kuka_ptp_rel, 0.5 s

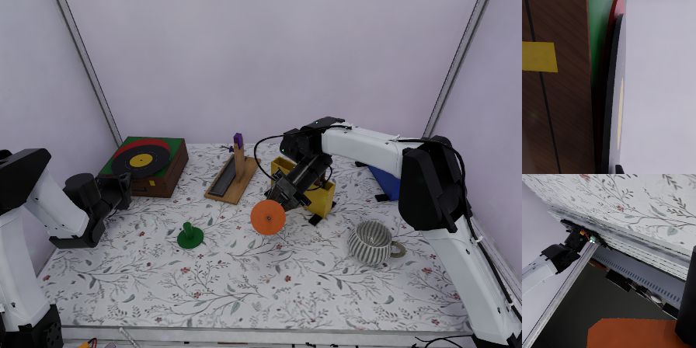R joints 39 137 125 -79 -63 49, 269 6 160, -58 69 -43, -43 -71 -56, 20. L joints 4 112 32 72 8 -90, 461 408 104, 98 -8 -16, 16 -1 99, 7. Camera -166 -6 654, 76 3 -65, 3 -100 -2

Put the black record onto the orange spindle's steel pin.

R: GRIP(0.0)
L: PTP_REL {A1 0.42, A2 -8.20, A3 -0.76, A4 -8.01, A5 1.24, A6 0.78}
L: GRIP(0.0)
